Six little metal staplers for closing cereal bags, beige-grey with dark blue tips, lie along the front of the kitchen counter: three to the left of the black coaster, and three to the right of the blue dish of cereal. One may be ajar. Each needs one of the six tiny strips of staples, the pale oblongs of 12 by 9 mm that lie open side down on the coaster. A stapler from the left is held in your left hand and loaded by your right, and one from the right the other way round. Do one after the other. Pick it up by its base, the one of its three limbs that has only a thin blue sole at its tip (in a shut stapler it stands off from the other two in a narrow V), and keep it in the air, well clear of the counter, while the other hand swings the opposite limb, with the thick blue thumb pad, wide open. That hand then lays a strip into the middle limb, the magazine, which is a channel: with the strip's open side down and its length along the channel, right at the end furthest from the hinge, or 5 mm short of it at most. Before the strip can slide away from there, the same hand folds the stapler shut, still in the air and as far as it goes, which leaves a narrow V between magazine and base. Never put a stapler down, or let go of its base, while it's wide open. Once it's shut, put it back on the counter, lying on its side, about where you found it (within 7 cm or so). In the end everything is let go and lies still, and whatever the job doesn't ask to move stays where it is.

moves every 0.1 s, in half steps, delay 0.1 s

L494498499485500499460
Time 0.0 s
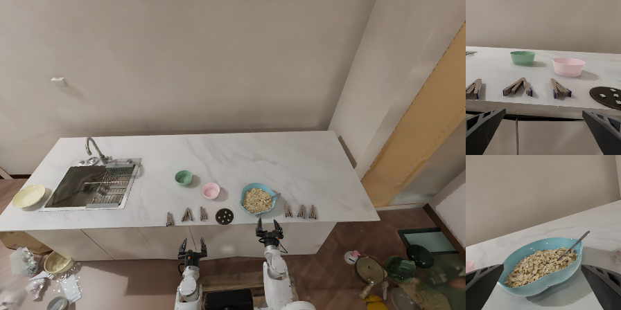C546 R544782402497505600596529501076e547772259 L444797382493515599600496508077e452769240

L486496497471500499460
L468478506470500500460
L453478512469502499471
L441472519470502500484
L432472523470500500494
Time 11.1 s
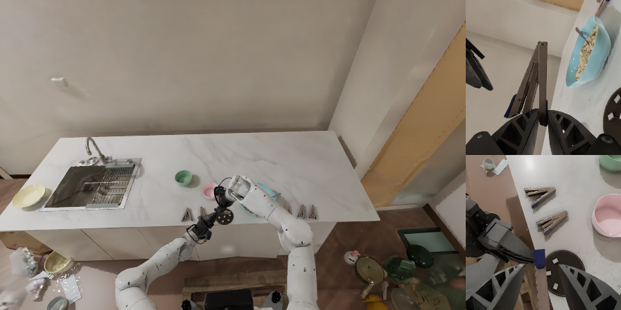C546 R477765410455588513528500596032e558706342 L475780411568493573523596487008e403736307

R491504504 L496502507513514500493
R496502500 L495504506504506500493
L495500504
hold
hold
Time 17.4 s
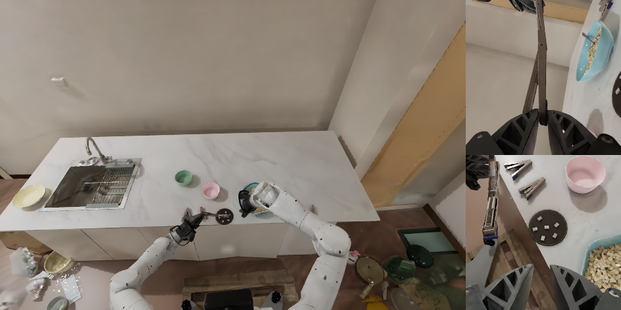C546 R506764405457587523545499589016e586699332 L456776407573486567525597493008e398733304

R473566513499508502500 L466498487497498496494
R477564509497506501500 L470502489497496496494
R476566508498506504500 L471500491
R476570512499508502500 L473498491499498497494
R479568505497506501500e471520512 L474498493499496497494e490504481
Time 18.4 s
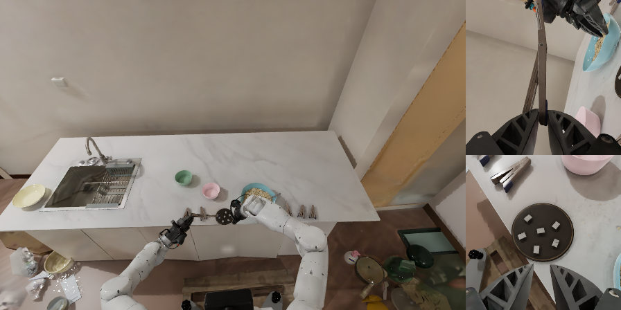C546 R497794412458586529555499584016e573713337 L443774404568484571530595493008e393732298

R490530506499506502500 L491500495
R489532503 L491502495
R490528502499504502500 L490502497
R493522501 L490502497
R491518500 L492502498
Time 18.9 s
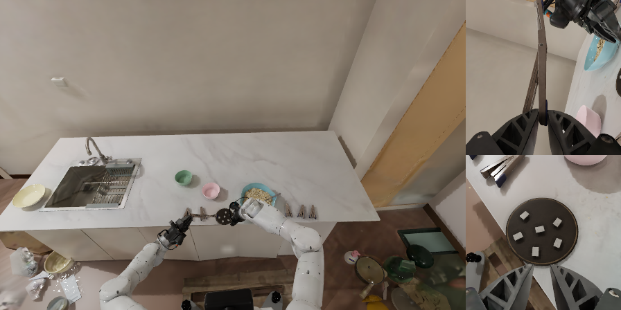C546 R495800413459586530558499582016e570716337 L441774403568482571532595493008e393732297

R493516501499504502500 L492502498500498500494
R495518502 L492502498
R495518502 L490502497
R495512502500502500500 L492502498
R496508498 L495502497
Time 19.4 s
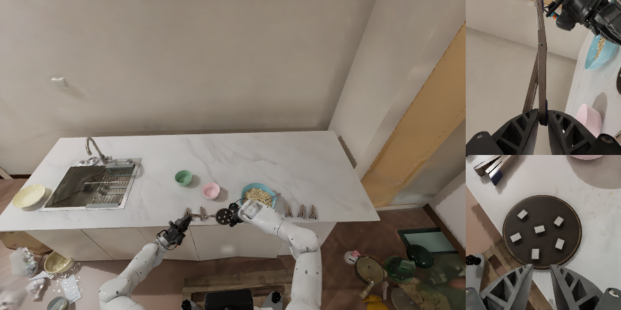C546 R494804414459586531559500580016e568719337 L440774403567482572532594493008e392732297

R496504498
R496502498
hold
hold
hold
hold
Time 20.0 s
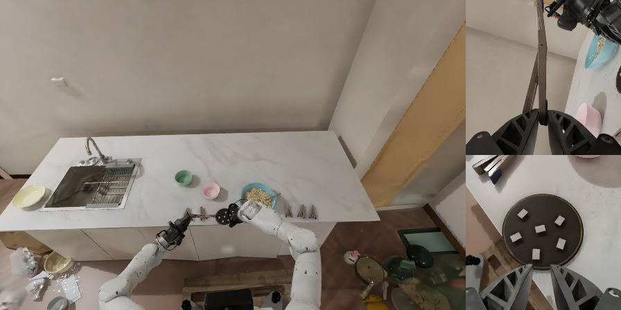C546 R494804413459586531560500580016e568719338 L440774403567482572532595493008e392732297

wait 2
R497504501
R492508503
R487510502
R487510500
R487510500500502500500
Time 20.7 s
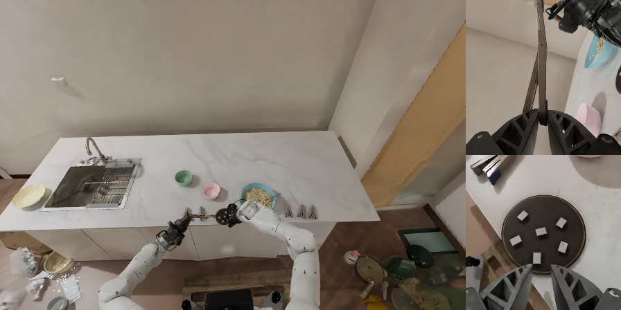C546 R492806414459586531560500580016e566720338 L440774402567482572532595493008e392732297

R488512501
R488512501
R493508501
R495508502
R496512503
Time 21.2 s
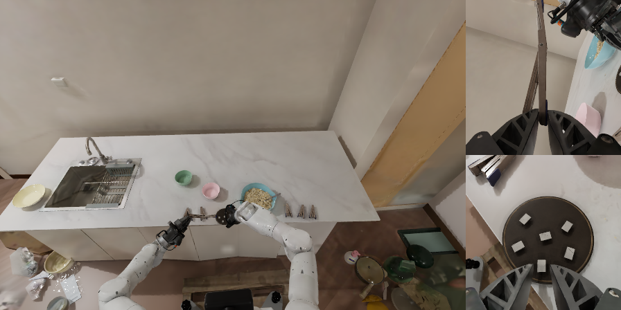C546 R490808414459586531561500579016e563722338 L440774402567482572532595493008e392732297

R497510501
R498508499
R500506500
R501508498
R501508498
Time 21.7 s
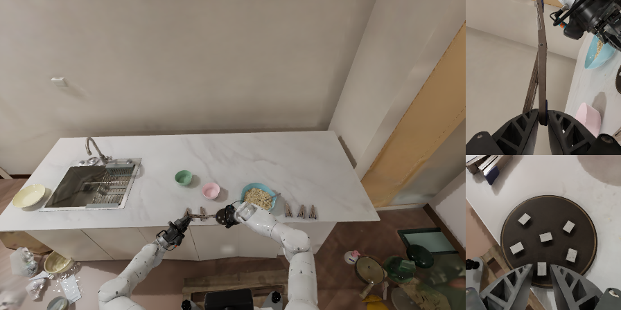C546 R489810415459586531561500579016e562722338 L440774402567482572532595493008e392732297

R502508501
R502508501
R500508500
R501510498
R500500500
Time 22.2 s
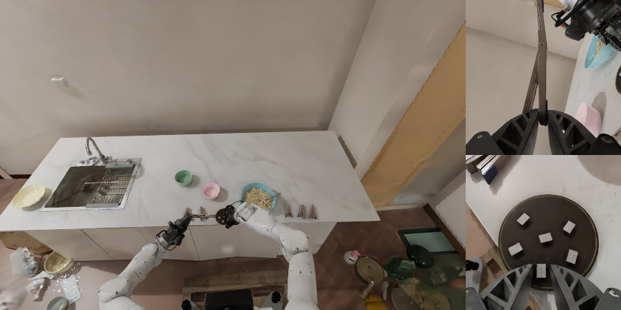C546 R489810415459585532561500579016e561723338 L440774402567482572532595493008e392732297

R500500500500500500500
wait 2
R501500498
R501498498
R502498501
R502498501
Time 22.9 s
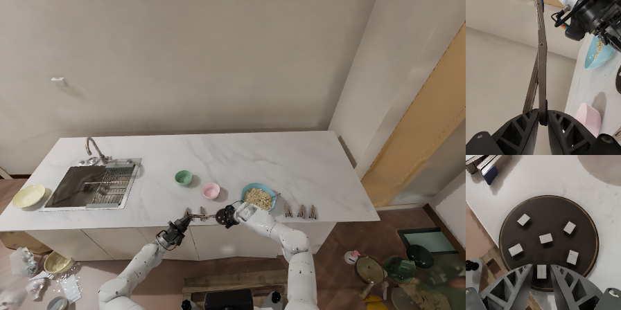C546 R489810415459585532561500579016e561723338 L440774402567482572532595493008e392732297

R500496500500500500491
R500496500500500500491
R501496503
hold
hold
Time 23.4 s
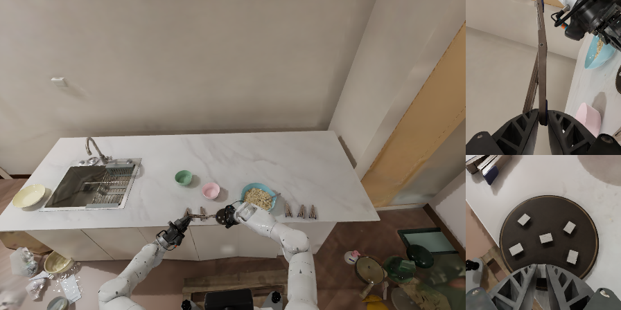C546 R489810415459586531561500579008e561723338 L440774402567482572532595493008e392732297

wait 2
R500470500
R500440500500498500500
R498432504
R500430504502494501500
R499428502500492500500
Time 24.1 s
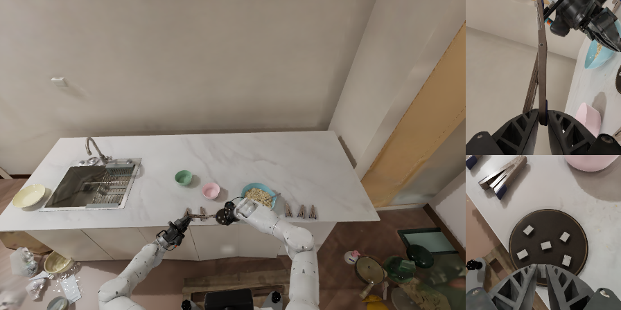C546 R489800415458586530560501580008e564718339 L440774402567482572532595493008e392732297

R502432505503492499500
R499430506503492499500
R498428504503492499500
R497432505503492499500
R495432502503490499500 L505500503
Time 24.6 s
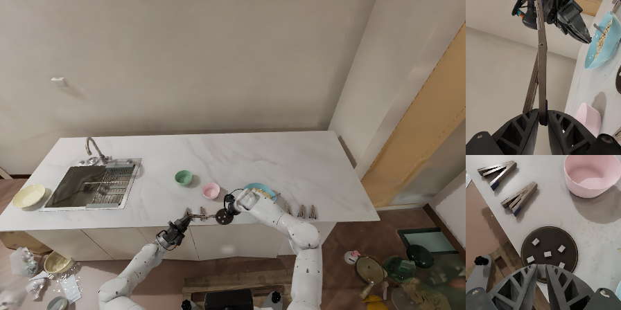C546 R488783415456586527554501584008e567709340 L440774402567482572532595493008e392732297

R492428503503490499500 L509502505
R491434504500490500500 L513502505
R486434504501488498500 L530504511
R484430505504486497500 L547508518
R483436502503488499500 L548506516
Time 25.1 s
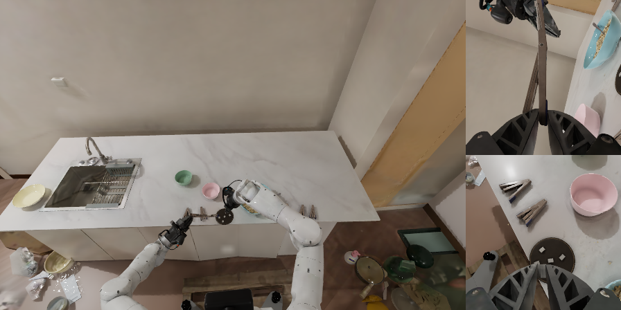C546 R486767414454586522545501589008e566700340 L443775404567483572531595493008e394733298

R482456504503488499500 L551506520499500497494
R481474501503486499500e471468503 L559508526
R481480501501488498500e471472503 L563508522
R483496502501488498500 L559510522498500495494
R480514503503486499500 L557510525499500493494
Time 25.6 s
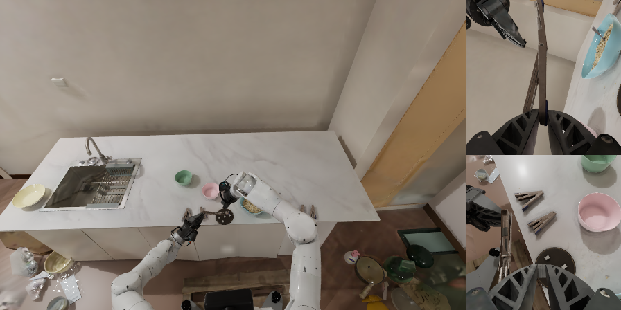C546 R481759414452586517535501594008e560693341 L458777409567482572533594493008e400737303

R485526499501488498500 L557510521499502493494
R490520497498494499500 L531504514
R492524498498494499500 L526504511498500495494
R494530499501492498500 L526504511
R493534496501494498500 L531504510498502495494
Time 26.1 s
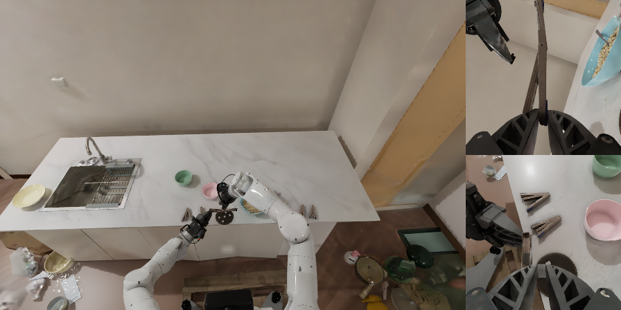C546 R479763414451586514527500596008e555695342 L468779413566480572538592492008e408741308

R493528496498496499500 L521502511
R496524498498496499500 L519502508500502496494
R496520498 L515502506
R496520498501496498500 L515502506499500497494
R496518498 L515502506
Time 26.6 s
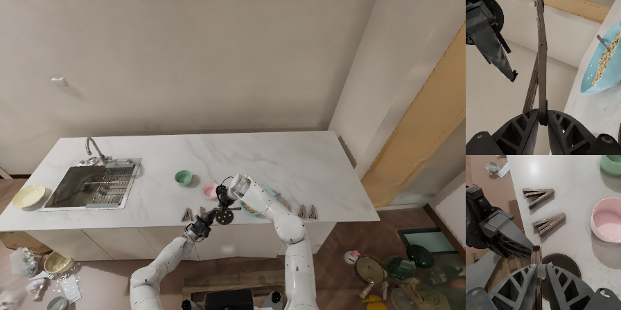C546 R477768414451586512524500597008e553697342 L473780415566478571540591491008e413743310

R496518498500496500500 L517502507499500497494
R498514499 L511502506
R501510498 L505500503
R499506497
R500504500
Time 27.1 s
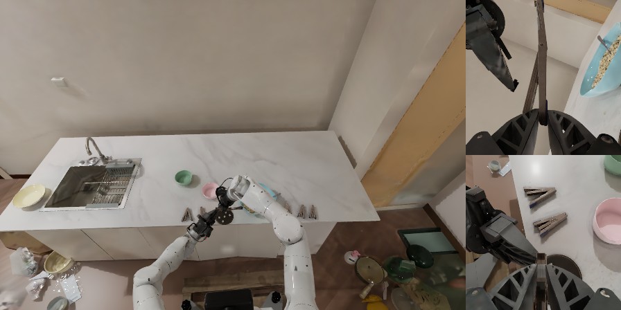C546 R477770414450586511522500598008e552699343 L475780416566477572541591491008e415744311

R501504498
R501506498
R501504498
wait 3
R493508501
R487514500500498500500
R485516499
